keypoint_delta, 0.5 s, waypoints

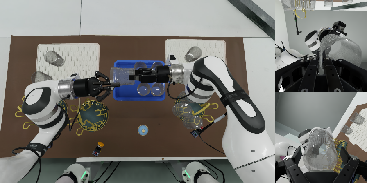R -27 540 132, -100 -1 -3, -2 89 46, 87. L -77 539 90, 100 0 10, -10 0 100, 8. Camera 856, 2 99 12, 100 -2 0

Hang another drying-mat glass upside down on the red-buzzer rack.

R500500499498537519501466482 L500500500501500492499500508
